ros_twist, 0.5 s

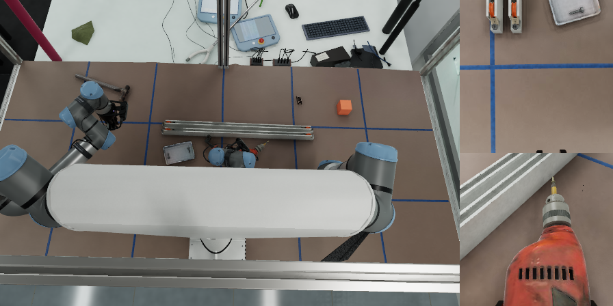R 396 -111 44, 31 -40 -86, -79 -62 0, 78. L 491 502 201, 0 0 -100, -100 1 0, 21. Camera -187 -30 1598, 36 -1 -93, 1 -100 2

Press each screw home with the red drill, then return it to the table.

right_twist: {linear: {x: 0.000, y: -0.002, z: -0.010}, angular: {x: 0.00, y: 0.00, z: 0.00}}
right_gripper: {position: 0.039}
left_twist: {linear: {x: 0.000, y: 0.000, z: 0.000}, angular: {x: 0.00, y: 0.00, z: 0.00}}
left_gripper: {position: 0.020}
